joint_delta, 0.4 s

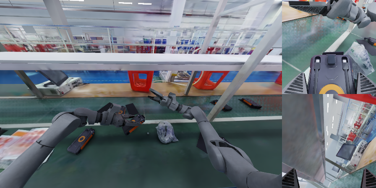R joints -32 -18 5 -71 55 -59 59, 610 -59 267, 43 88 22, 47 0 -88, 119. L joints 62 42 -4 -128 -34 49 -49, 426 51 149, 30 -83 -47, -85 -46 26, 94. Base. Camera 49 24 639, 83 -1 -56, -1 -100 2

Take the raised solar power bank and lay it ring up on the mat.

R500485481503524512491501 L562620542334594558564459 B500500500
